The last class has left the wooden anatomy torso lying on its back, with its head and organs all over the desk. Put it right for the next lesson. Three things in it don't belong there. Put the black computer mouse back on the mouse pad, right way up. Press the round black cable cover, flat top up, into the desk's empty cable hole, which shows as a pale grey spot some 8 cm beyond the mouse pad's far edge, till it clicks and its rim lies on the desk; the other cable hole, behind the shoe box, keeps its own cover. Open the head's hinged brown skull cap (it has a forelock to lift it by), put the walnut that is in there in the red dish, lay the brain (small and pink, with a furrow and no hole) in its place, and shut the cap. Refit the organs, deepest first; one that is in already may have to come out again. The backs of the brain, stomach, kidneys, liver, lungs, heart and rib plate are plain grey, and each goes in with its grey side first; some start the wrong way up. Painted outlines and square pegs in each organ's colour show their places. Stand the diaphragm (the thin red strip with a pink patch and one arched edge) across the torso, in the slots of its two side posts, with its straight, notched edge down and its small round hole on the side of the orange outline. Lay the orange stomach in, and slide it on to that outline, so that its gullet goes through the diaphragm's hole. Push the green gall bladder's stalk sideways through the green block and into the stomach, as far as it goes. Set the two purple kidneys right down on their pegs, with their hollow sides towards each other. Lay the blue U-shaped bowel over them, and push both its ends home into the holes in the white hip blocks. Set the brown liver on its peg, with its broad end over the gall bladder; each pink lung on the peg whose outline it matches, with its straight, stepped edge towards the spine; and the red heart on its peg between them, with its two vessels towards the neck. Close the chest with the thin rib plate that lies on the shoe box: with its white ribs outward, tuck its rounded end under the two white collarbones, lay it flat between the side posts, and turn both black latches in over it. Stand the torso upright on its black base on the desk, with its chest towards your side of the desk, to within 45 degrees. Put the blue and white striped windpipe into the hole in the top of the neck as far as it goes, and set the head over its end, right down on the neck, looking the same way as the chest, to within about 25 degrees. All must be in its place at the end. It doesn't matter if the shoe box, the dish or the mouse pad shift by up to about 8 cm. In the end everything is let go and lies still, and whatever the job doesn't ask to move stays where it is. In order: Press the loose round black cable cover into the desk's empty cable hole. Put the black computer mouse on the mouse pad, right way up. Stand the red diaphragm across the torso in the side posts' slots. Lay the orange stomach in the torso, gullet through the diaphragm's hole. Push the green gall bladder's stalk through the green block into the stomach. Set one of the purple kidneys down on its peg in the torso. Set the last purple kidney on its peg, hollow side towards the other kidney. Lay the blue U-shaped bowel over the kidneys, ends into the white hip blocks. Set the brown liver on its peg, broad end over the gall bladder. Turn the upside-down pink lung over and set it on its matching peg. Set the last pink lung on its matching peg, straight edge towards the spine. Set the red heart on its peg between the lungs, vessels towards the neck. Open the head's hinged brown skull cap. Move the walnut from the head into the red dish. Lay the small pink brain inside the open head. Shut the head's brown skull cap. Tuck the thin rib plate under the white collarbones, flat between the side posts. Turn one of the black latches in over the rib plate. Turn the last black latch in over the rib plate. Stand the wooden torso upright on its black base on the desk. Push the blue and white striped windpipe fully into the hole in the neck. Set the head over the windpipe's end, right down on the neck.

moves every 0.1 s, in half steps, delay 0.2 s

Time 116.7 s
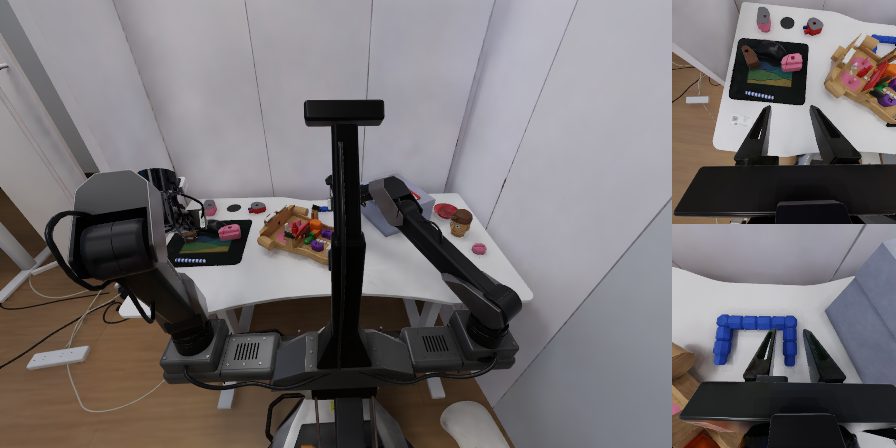C537 R508660486493562578600500509035 L410616398487566574598499518049

hold
R501516502
R501532502
R504538499
R503538497
R502526499
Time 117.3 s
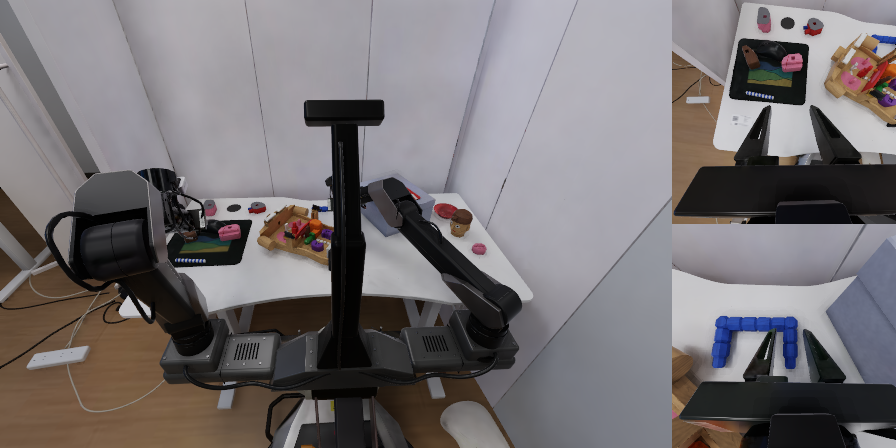C537 R508662487493561579600501508035 L410616398487566574598499519049

R500516500
R501510502
R501512502
R502510499
R502508499
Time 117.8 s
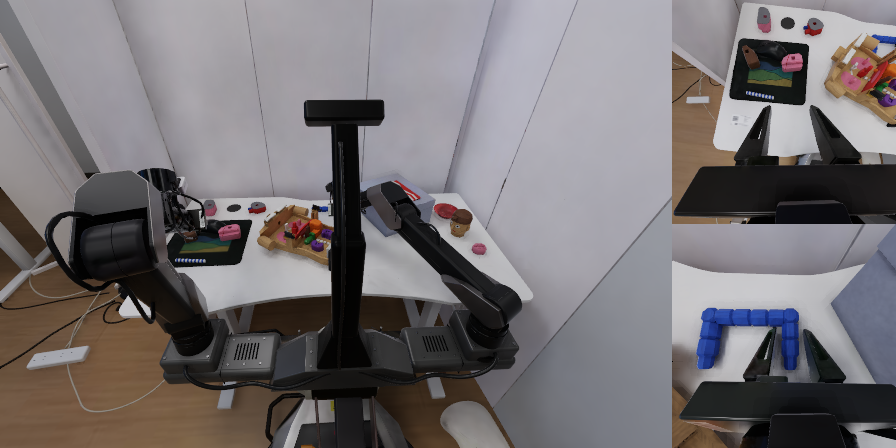C537 R509667487494562579600500508035 L410616398487566574598499519049

R500502500500500500475
R500500500500500500475
R498498501500498500486
R498500501500498500489
R500500500500500500489
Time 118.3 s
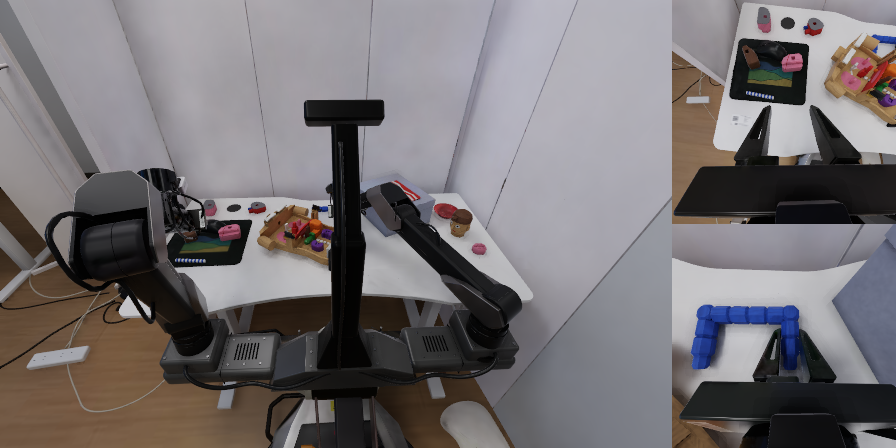C537 R509668487494562578600500508022 L410616398486566574598499519049

R500500500500500500489
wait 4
R500474500 L514492528505500496490
R500448500500502503490 L526484557510502494490
R504436499492502515490 L554476586515512490495
R507426502487502530490 L570478596514514485500
R519432497479506542490 L588480595512514484500
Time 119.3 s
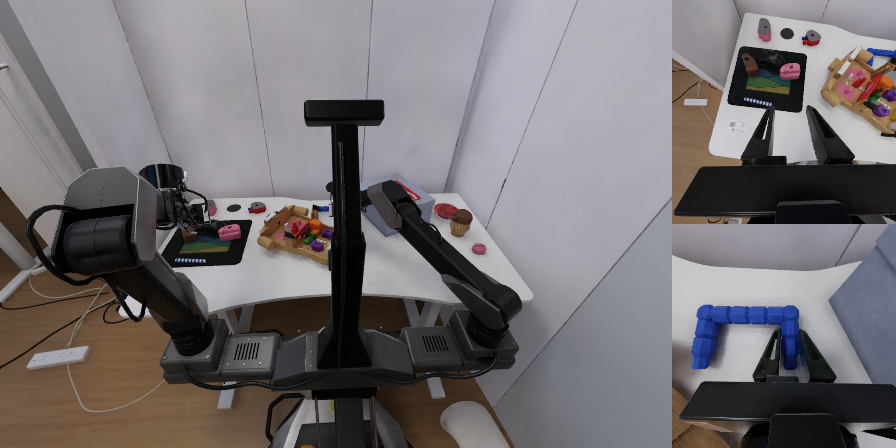C537 R509666485493565576600501508022 L412614404486562577598496521040

R527442492473510548490 L599484592513514481500
R530454482469510543490 L612486580511516480500
R527462476469508540490 L616488572511514480500
R525462471469510540490 L623488562510514478500
R525460468469512540490 L627490554510514478500
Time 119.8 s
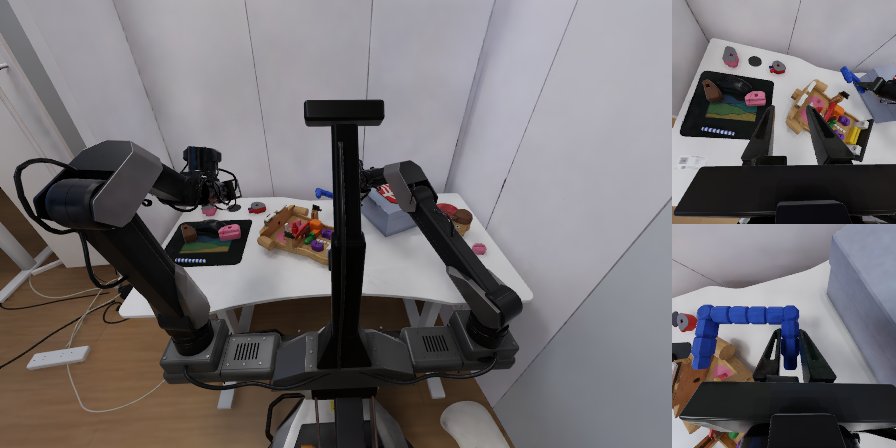C537 R512653482470573561592539498022 L431607425499552586597479513040

R525458465468512539490 L632492545509514477500
R525456462465512539490 L634494535509514477500
R526452456462514538490 L637496524506514476500
R526450454460514540490 L639498517505514475500
R525446452460512540490 L640498508505514475500
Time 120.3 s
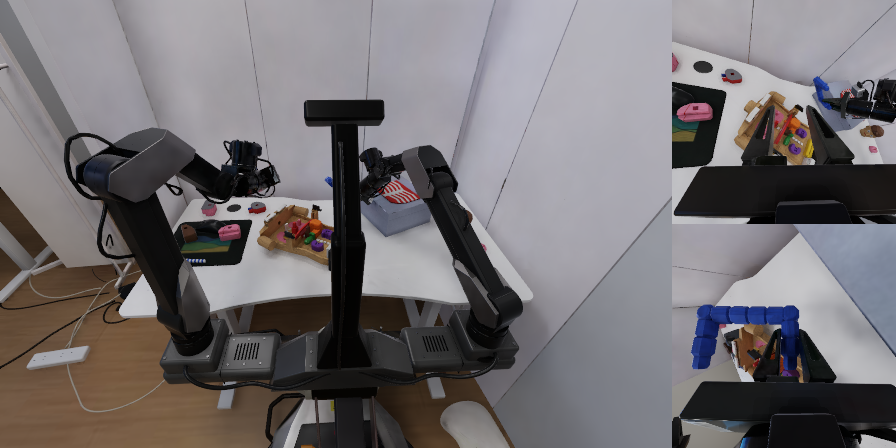C537 R517644473448574541571565473022 L458602436514541590591459504040

R526444451459514538490 L640500503505512475500
R526444448458514537490 L641502494503512473500
R524442445458512537490 L641504489502514475500
R524440445456512535490 L637510484500514476500
R525438444455512534490 L636510482500512476500
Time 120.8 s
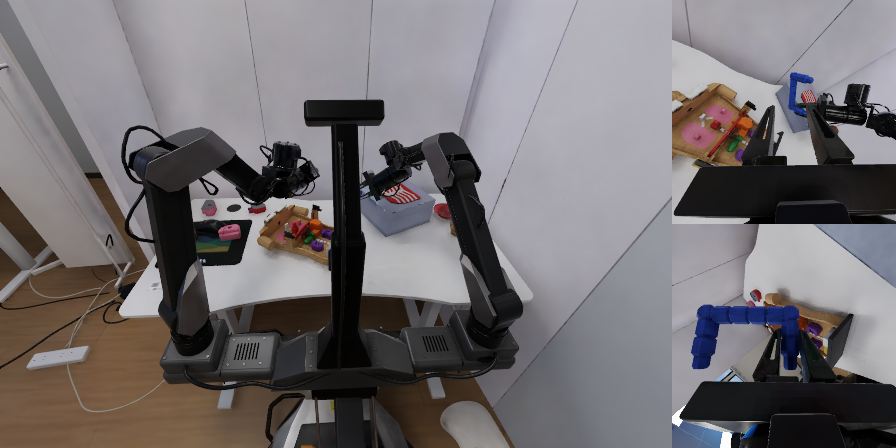C537 R522632460426564521542569440022 L488600438529531591579439496040

R525436444455510534490 L617516485499510480500
R524434445455508534490 L600518490498510483500
R522436443457508532490 L574520499498508489500
R524436442455506531490 L558520505499506493500
R518444447463504527490 L539518514
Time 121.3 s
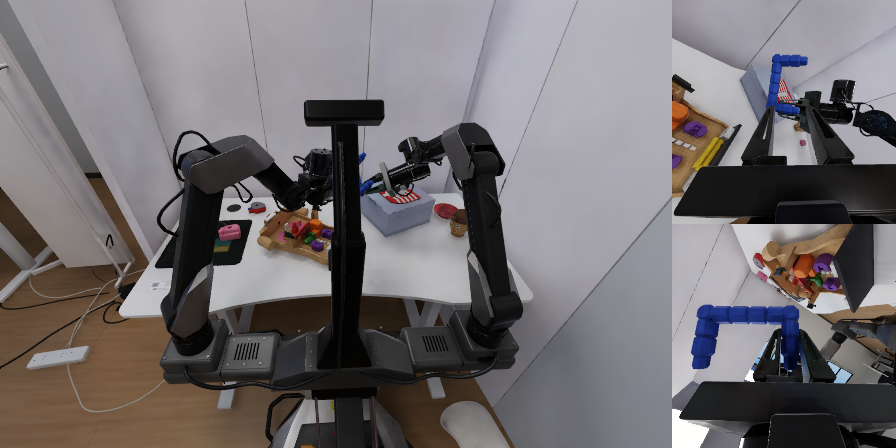C537 R527616446410543506516546413022 L514600437540524589566426490040

R514454458469502522490 L527518516
R504468465478500517490 L517514514
R496476474484500512490 L512510514
R497486484492500507490 L509506513
R496492493 L508504512
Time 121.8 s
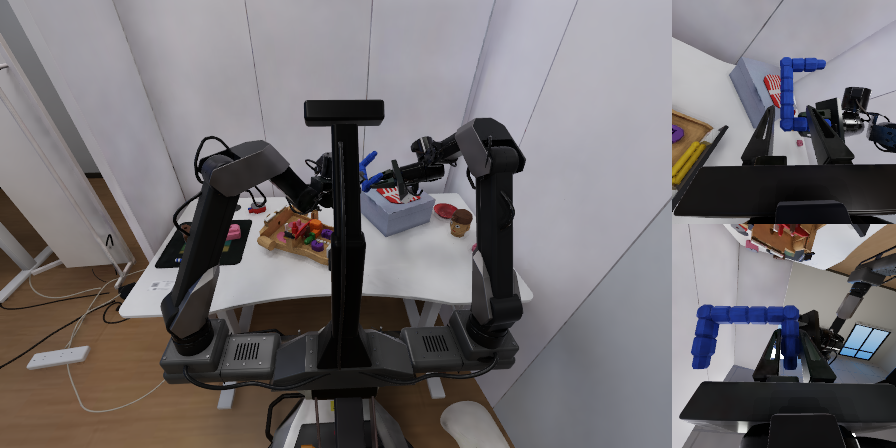C537 R530605435403524498507520402022 L520603440542523588564424489040

R497496497 L505504506
R497496497 L503502503
R497496497
R497496497
R497496497
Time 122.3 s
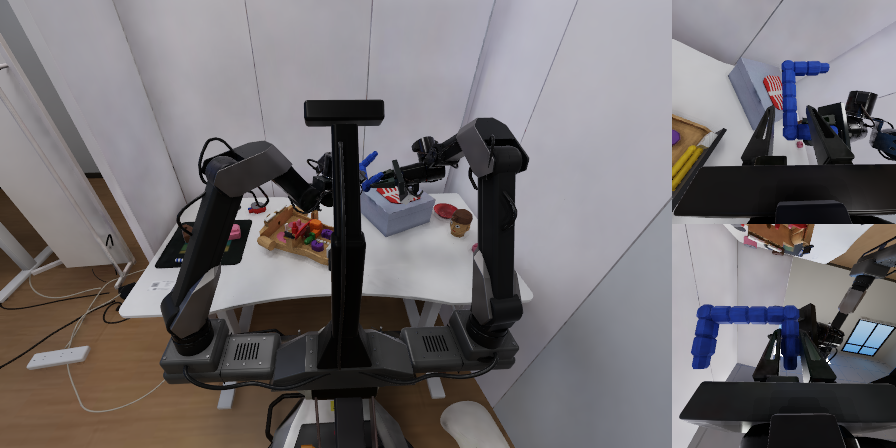C537 R530604434403523498506518402022 L521604441542523588564424489040

hold
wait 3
L507504518497500500500
L513506536496502498500
L514508541
L512514538
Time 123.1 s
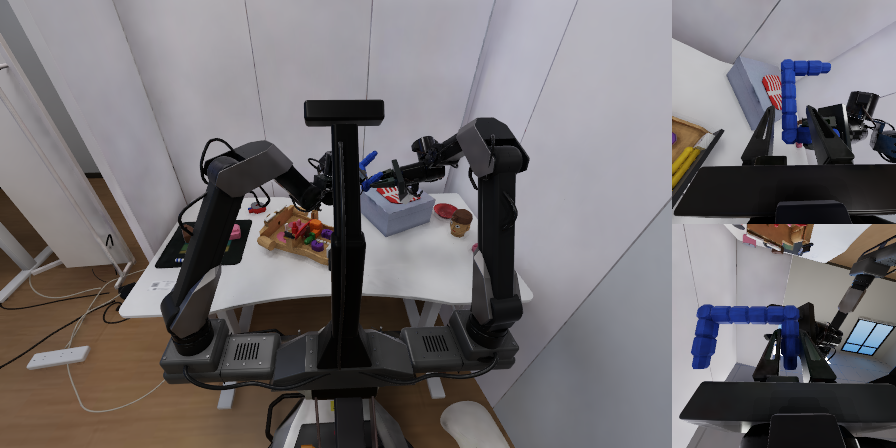C537 R529604434403522498507518402022 L523604443543523587563423489040

L511514528
L508512522
L507510515
L506506513
L506506510
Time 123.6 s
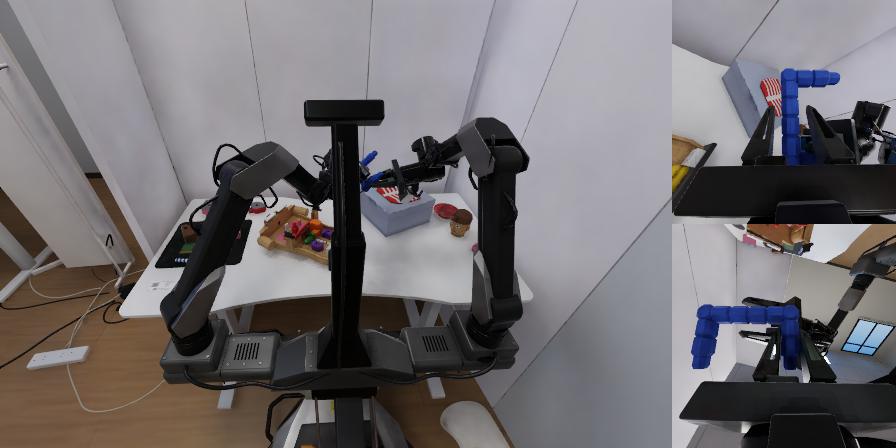C537 R529604434403522498507518402022 L525605450543524587563423490040

L505504509
L501504504
hold
L500502500500500503470
L500500500500500503470
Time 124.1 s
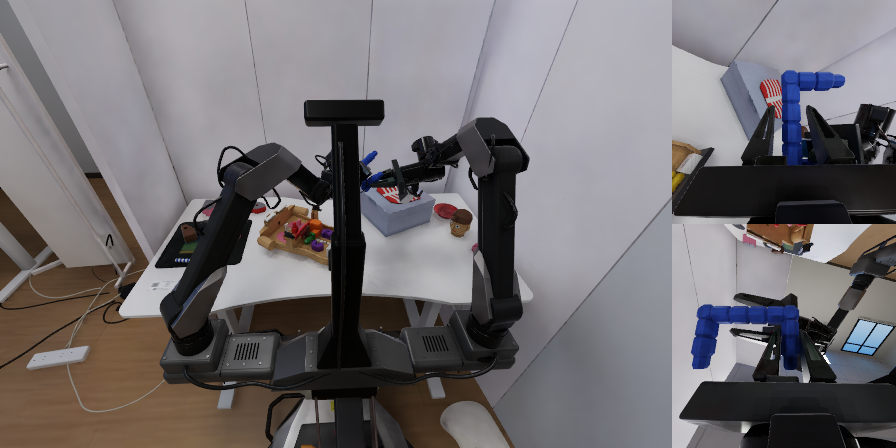C537 R529604434403522498507518402022 L526606452543524587563423490040

L500500500500500500483
L500500500500500500489
L502500499500500500489
L502500499500500500489
L500500500
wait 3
R500500500500500500514
R500500500500500500514
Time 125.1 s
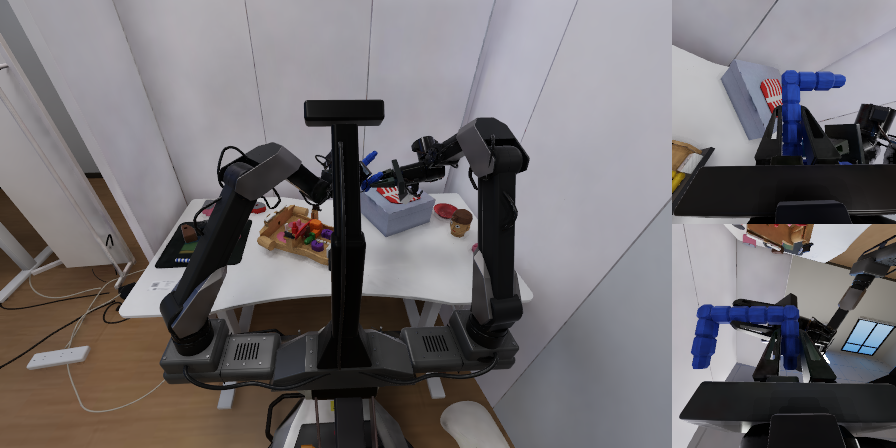C537 R529604434403522498507518402022 L526606452543524587563423490022

R500500500500500500510
hold
hold
hold
hold
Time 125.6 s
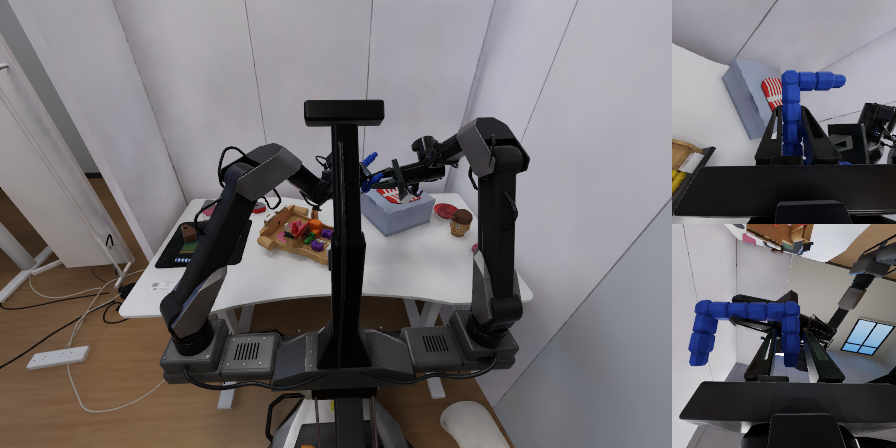C537 R529604433403522498507518402034 L526607452543525587564423490022

R523498502
R545490503
R559486510
R560488511
R538494510
R515498508
hold
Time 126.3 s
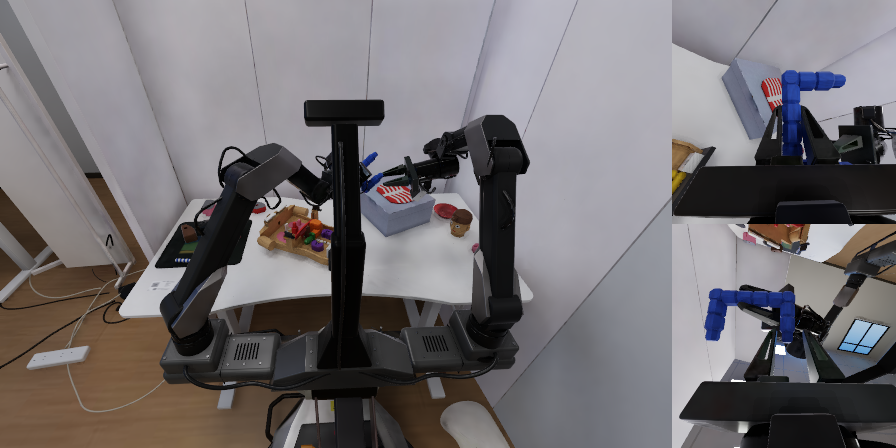C537 R539601433403522497508520402034 L526607452543525587564423490022

hold
hold
R513508497519502489500 L480526499501504520490
R523514490538502480500 L459550496502510538490
R535514485549502474500 L439572494498514549490
R539514484552502471500 L428580494498516552490
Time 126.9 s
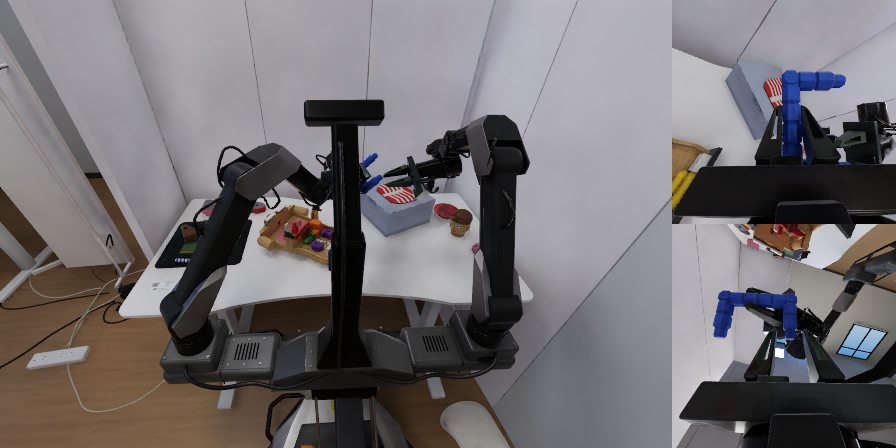C537 R541603434404527499508527404034 L525609452543527586570430487022

R542516484549502468500 L421580489498518552490
R541516483551502467500 L419582483498518552490
R544514483549500465500 L418580476495520549490
R547514481548498464500 L418580470494524548490
R551514482547498462500 L427570471494520539490
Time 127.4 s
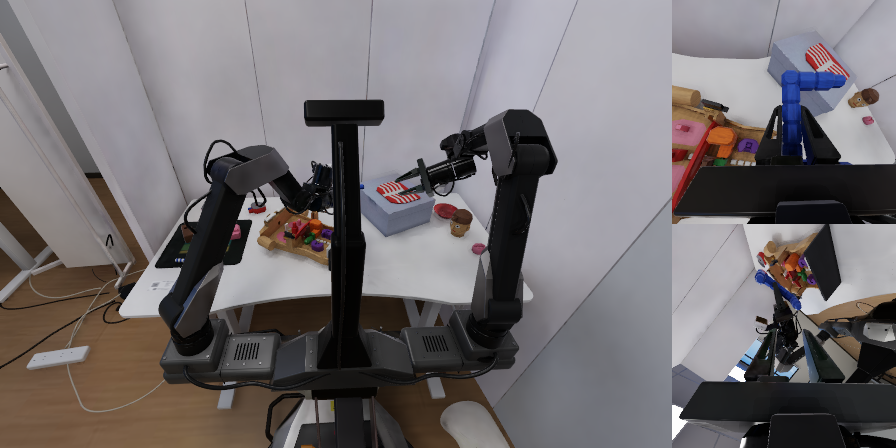C537 R551607430415549517521563426034 L508629448540547578591469472022

R552516481545498461500 L435564471494516532490
R553514478544498459500 L453550477494514524490
R554514477541498459500 L463542482496510517490
R556512475538496456500 L477532488498506510490
R558512476539498453500 L484532490498504507490
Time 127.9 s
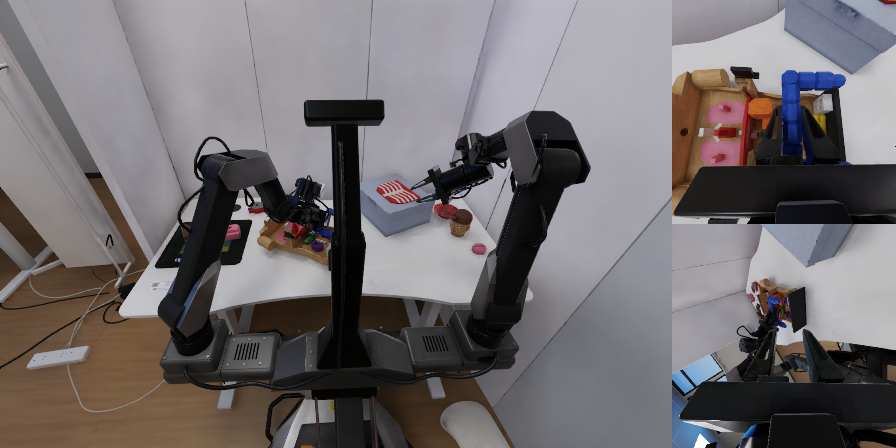C537 R564611427434565539549576457034 L494644442537562570590495457022

R560512474535498451500 L493528495
R560512469533498450500 L496528495
R562510467530498450500 L497522497
R562510465529498448500 L497518497
R563508463525500446500 L497514497
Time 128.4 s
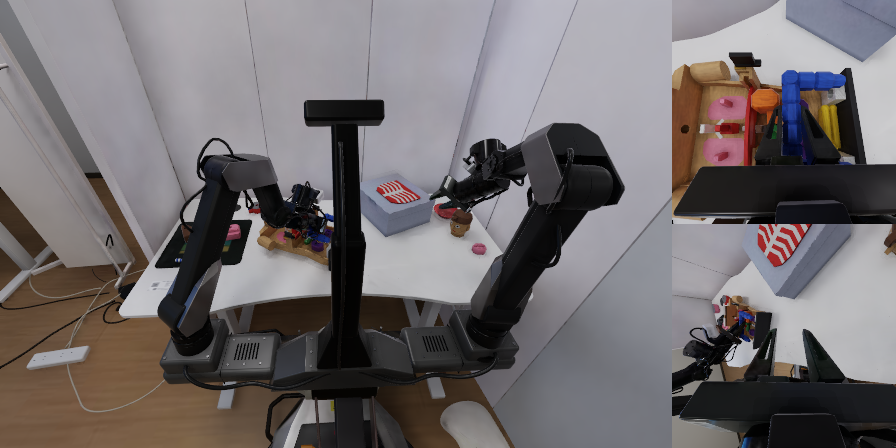C537 R578614421463571559581556483034 L492648441536562569589499455022

R562508459522500446500 L497510497
R557506461518502450500 L499506498
R549506462514504456500 L497506500
R538506470509502465500 L497506500
R530506474506502473500 L497504500
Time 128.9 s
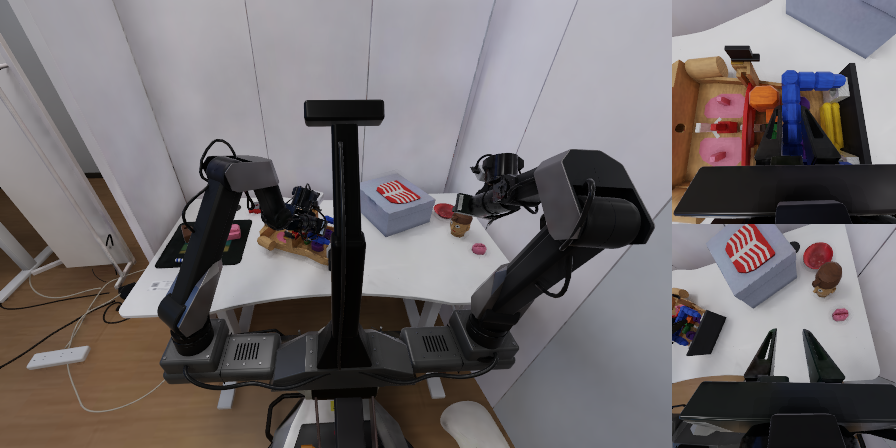C537 R594616412495568573598515492034 L492650440536563569589499455022

R517504486504502486500
R508502493
hold
hold
hold
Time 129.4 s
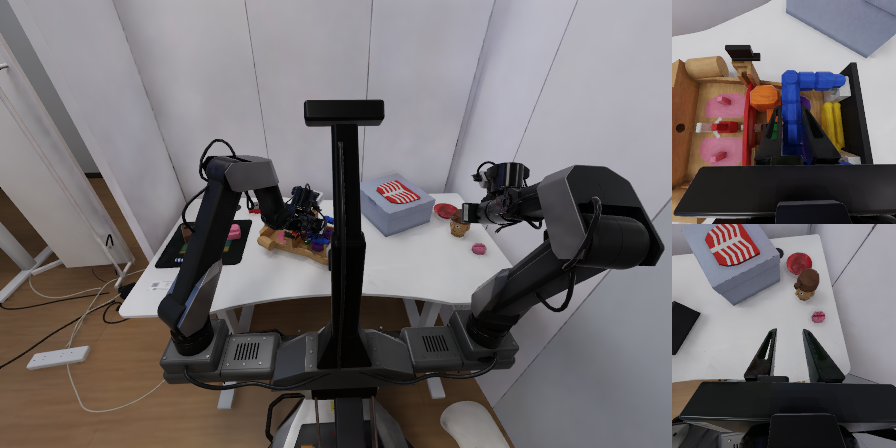C537 R598616409506565576600501492034 L491650440536563569589499455022

hold
L497506497497500500490
L493510498
L493508498
L496510498
L500512500
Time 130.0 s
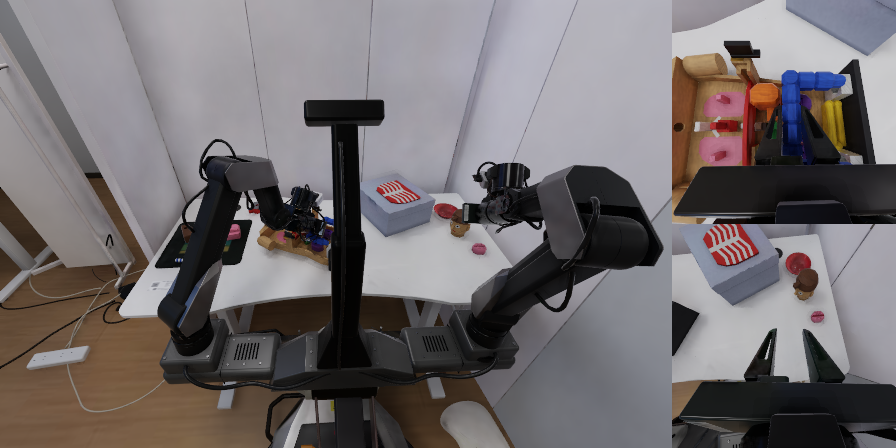C537 R599616408506565576600500491034 L491651440536564568589498455022

L500510500
L499514498
L500516500
L500512500
L499514498
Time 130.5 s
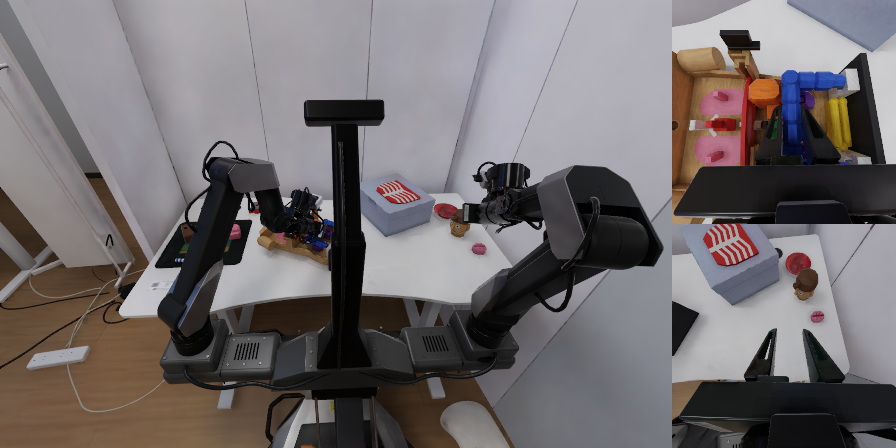C537 R599616408507565576600500491034 L491653440536564568589498455022

L500514500
L500510500
L500504500
hold
hold
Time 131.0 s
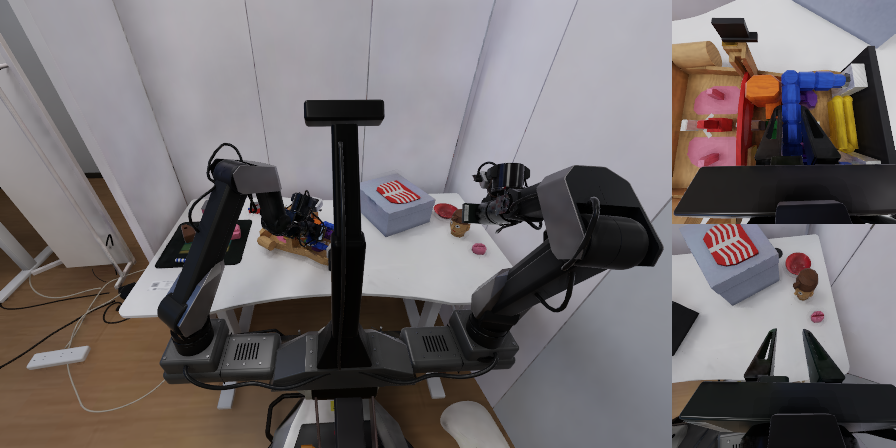C537 R599616408507565576600500491034 L491656440536564568589498455022

hold
L503502497
L505502496499500498490
L508502493
L510502494
L516502491
L519502489
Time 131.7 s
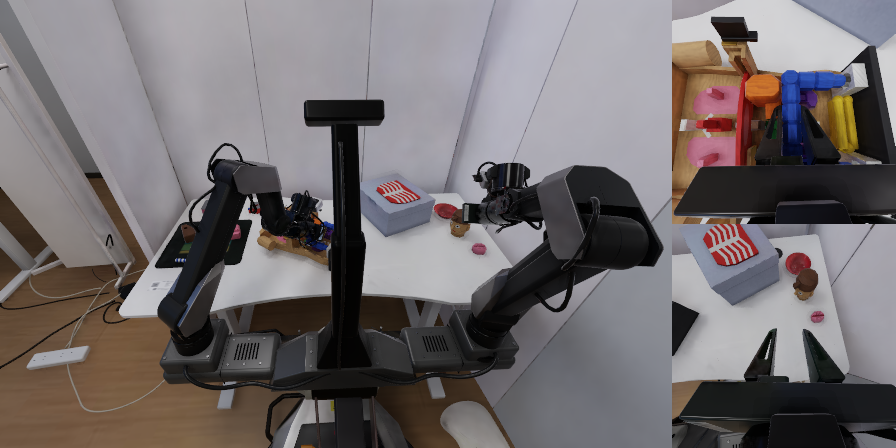C537 R599616408507565576600500491034 L491656440536564568589498455022

L519502489
L519502489
L515502493
L512502495
L507502496
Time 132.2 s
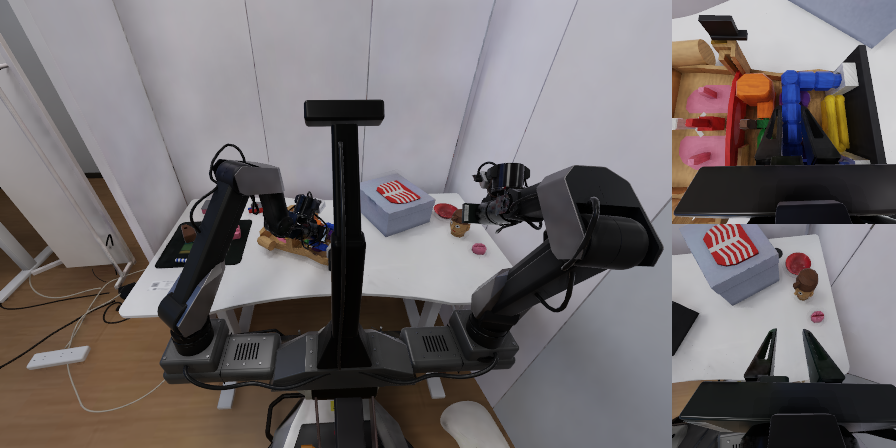C537 R599616408507565576600500491034 L493656438536564568589498455022

L507502496
L507502496
L507502496
L505502496
hold
hold
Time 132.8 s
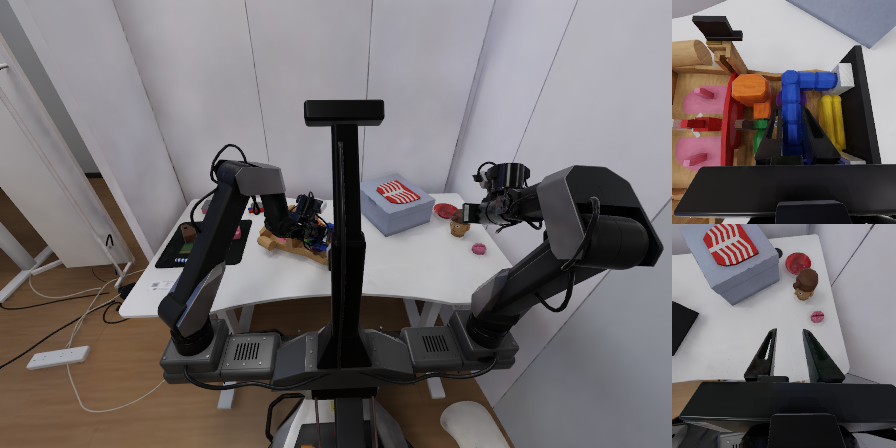C537 R599616408507565576600500491034 L494656438536564568589498455022

L502502499498500501514
L502502499498500501508
hold
L498496504
L498496504
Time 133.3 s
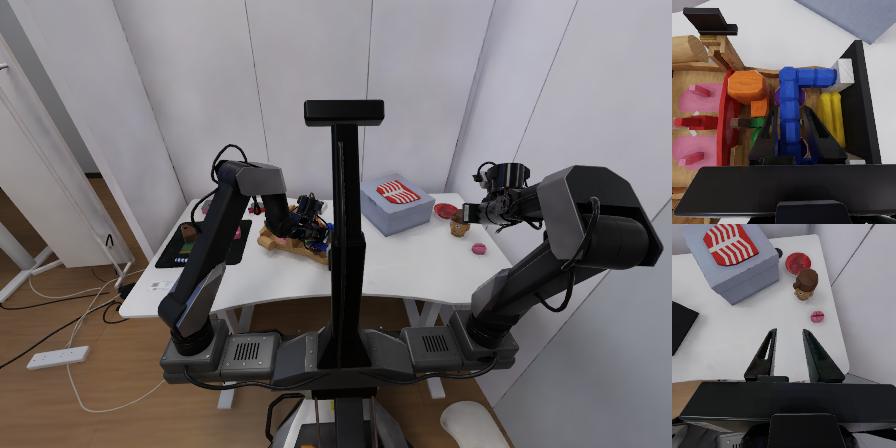C537 R599616408507565576600500491034 L494657437536565567589498455030

L498496504
L498496504
L498474501
L498450501
L500428506
L501418510506498498500
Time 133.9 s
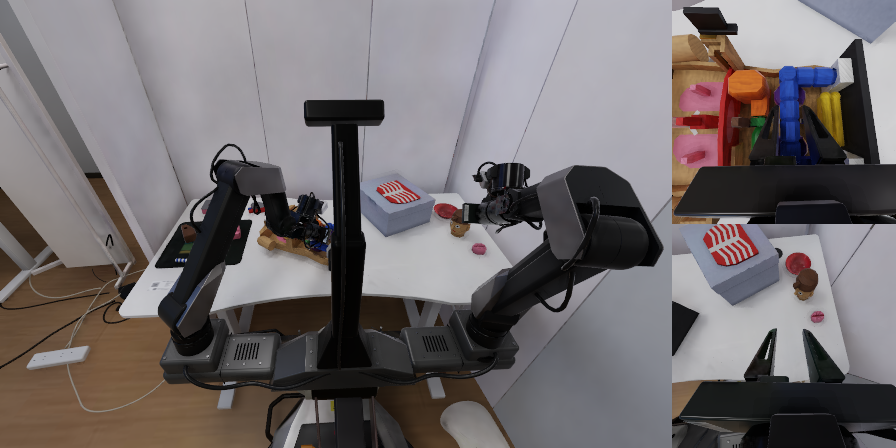C537 R599616408507565576600500491034 L494656437535567566589498455030

L473424518502492499528
L447430528498486501528
L411444541497478503516
L389456546496474501500
L375474542493472504500
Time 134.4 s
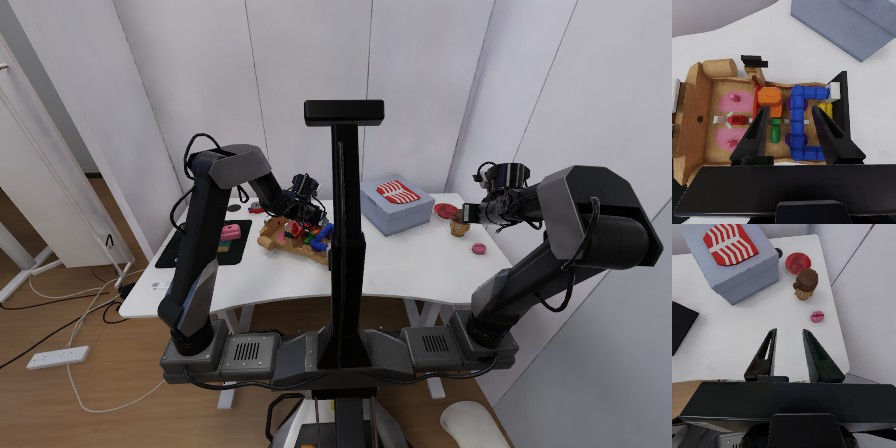C537 R599616408507565576600500491034 L488641440531568567592498460056

L370482539493470504500
L369490532493470501500
L368496528493470501500
L370500521491470502500
L371502517493470501500
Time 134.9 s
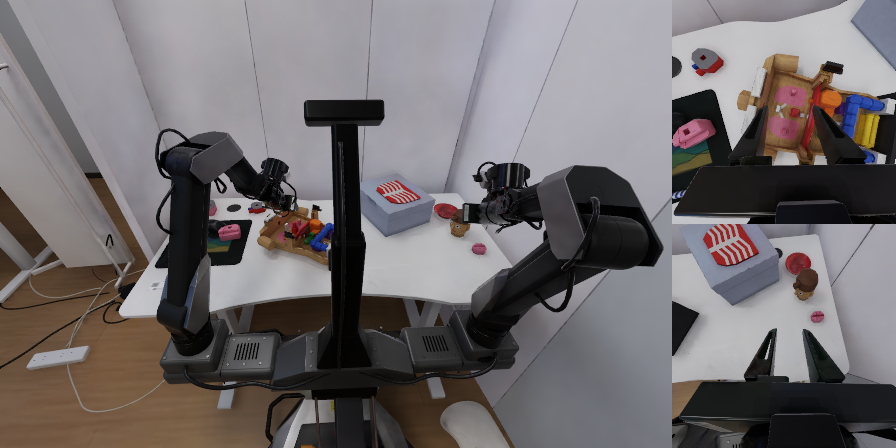C537 R599616408507565576600500491034 L460637448515573567598498481057

L373504512494470500500
L370508509493470501500
L369510505493468501500
L368512501496468501500
L367518494496468498500
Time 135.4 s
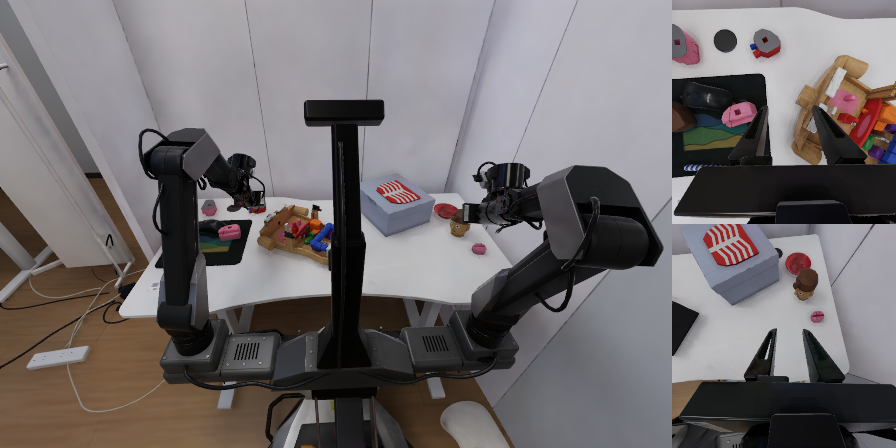C537 R599616408507565576600500491034 L431638452499577564600498504057

L367520491496468498500
L365520488497468500500
L368522485498470501500
L369528481498470501500
L372530478498472501500
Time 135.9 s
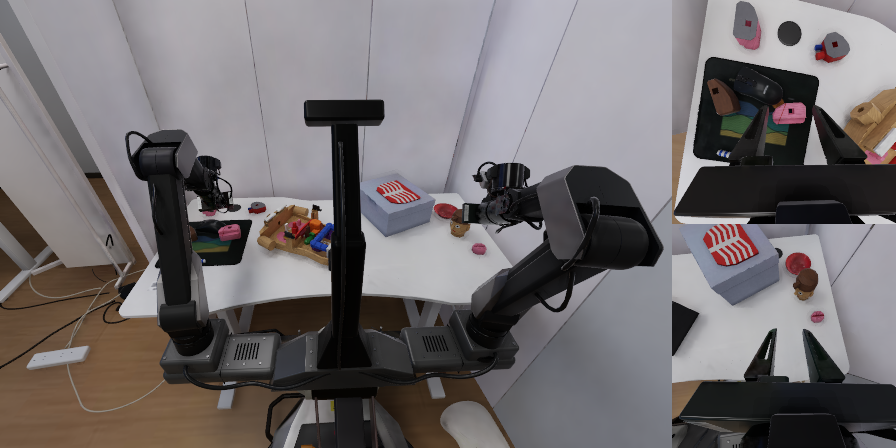C537 R599616408507565576600500491034 L401641450484578560596497529057

L392534477498476501500
L409534478500480503500
L435534483500486503500
L450534485498490501500
L470534487497494500500
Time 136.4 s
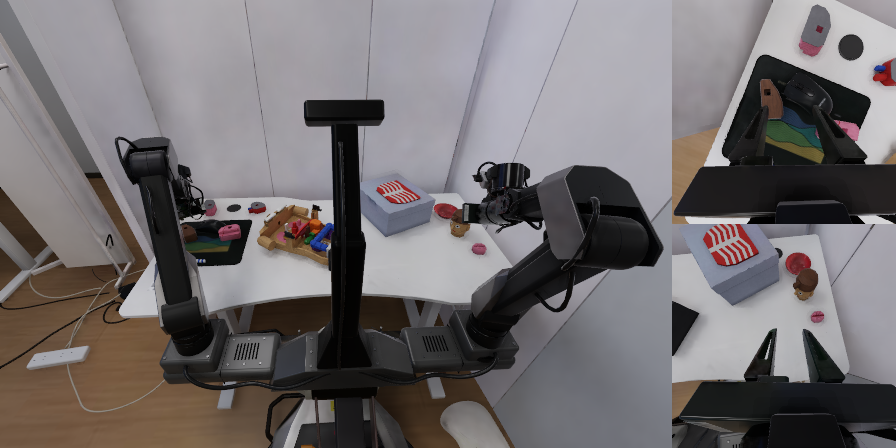C537 R599616408507565576600500491034 L377647447471577557588498547057

L481534487
L494530490
L499528493
L500522494
L500518494
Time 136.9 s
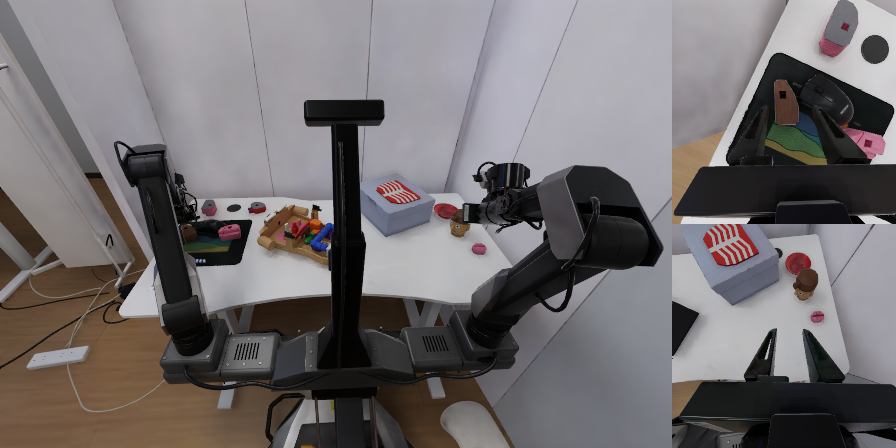C537 R599616408507565576600500491034 L371652446469577556586498550057

L500512494
L500508494
L500506494
L500504494
L500504497
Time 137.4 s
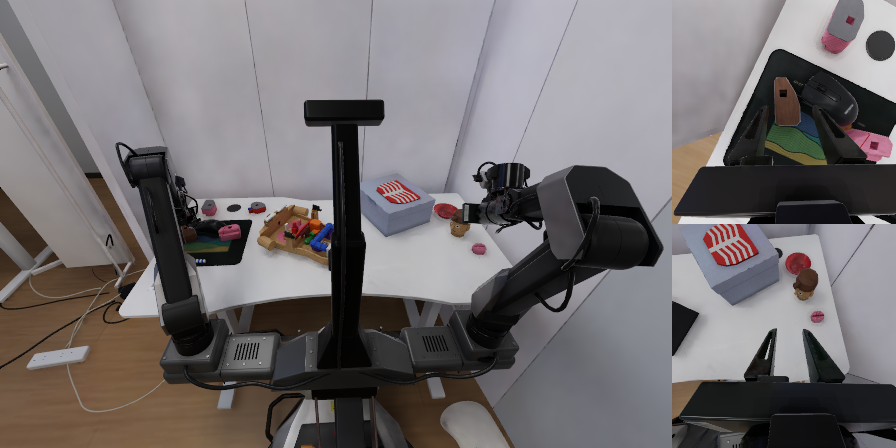C537 R599616408507565576600500491034 L371655446469577556586498550057

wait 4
L499518498498498501500
L497536497
L502542496
L502538496
L502526499
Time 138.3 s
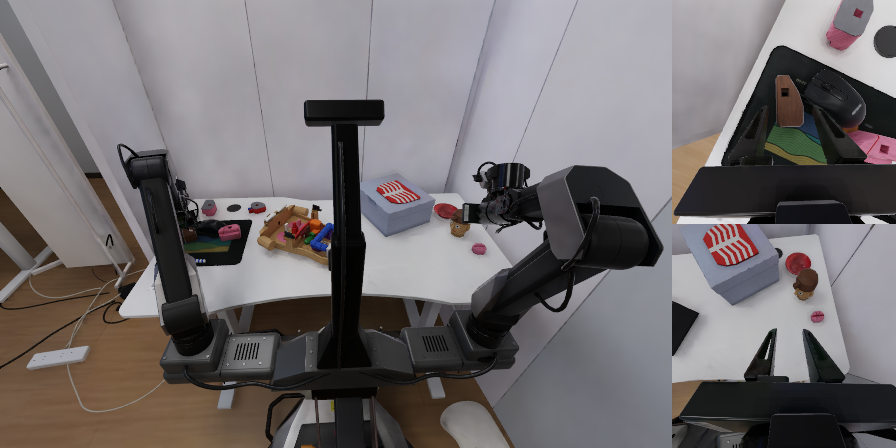C537 R599616408507565576600500491034 L370658445468577555586499551057

L503520500
L503516500
L503512500
L504508502
L503502503
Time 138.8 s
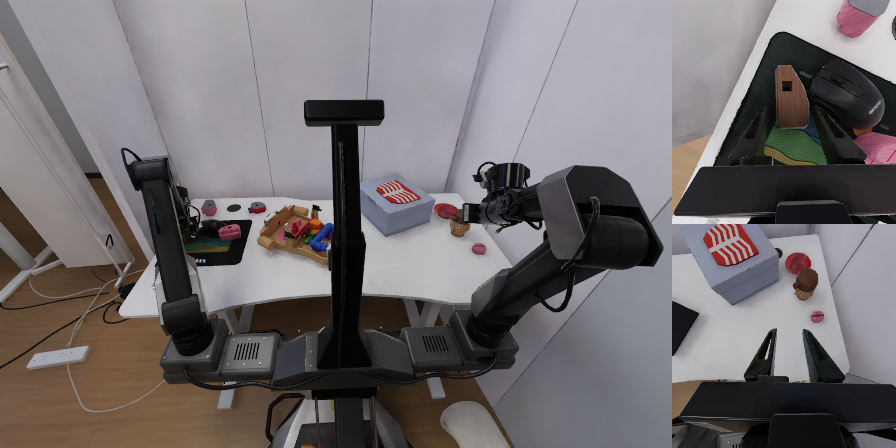C537 R599616408507565576600500491034 L370664445468577555586500551057

L503500503500500500472
L503500503500500500472
L503498503500500500484
L503498503500500500488
L503500503500500500488
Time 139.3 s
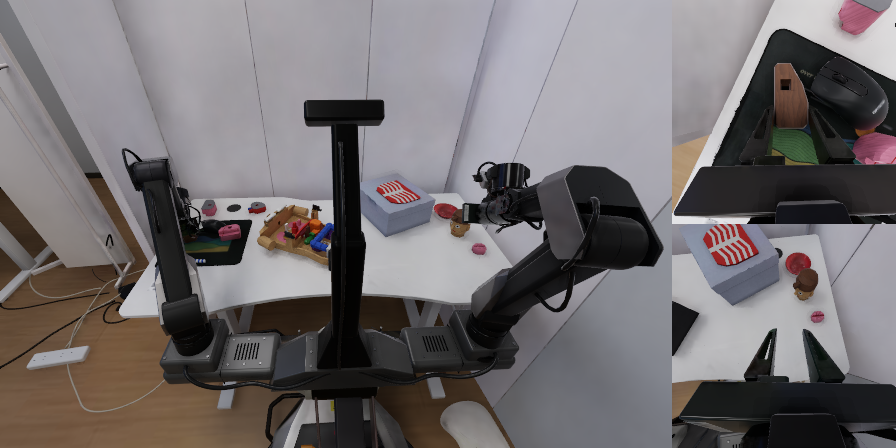C537 R599616408507565576600500491034 L370664445468578554586500551042

L501500502502500499488
hold
hold
hold
hold
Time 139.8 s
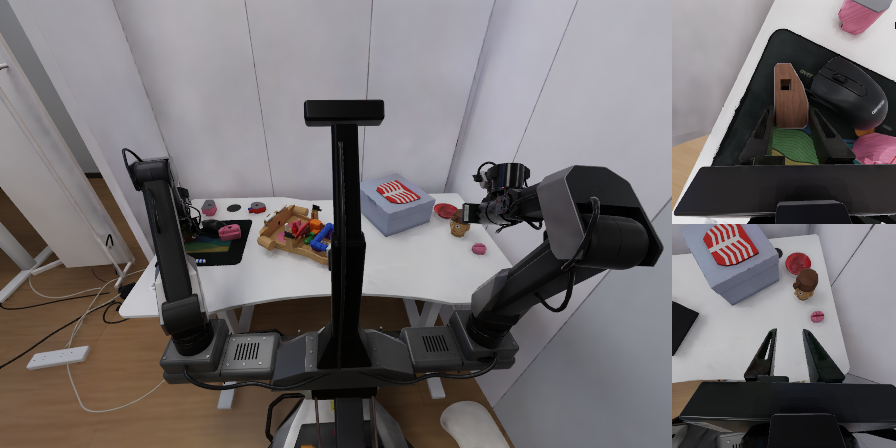C537 R599616408507565576600500491034 L371664445468578554586500551042

L500474500
L500450500
L511422509499504498490
L517400525501506502490
L551394528501514502490
L582400521497522500490
